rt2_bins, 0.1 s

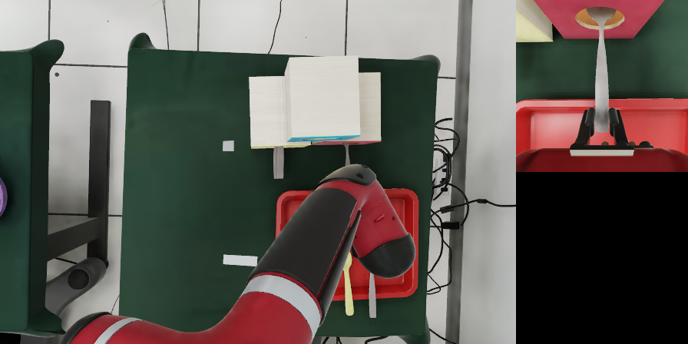R 594 -181 93, 27 1 -96, 0 -100 -1, 15. Camera 666 35 1050, -2 -1 -100, -1 -100 1

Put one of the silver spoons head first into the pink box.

0 137 128 123 128 128 128 255
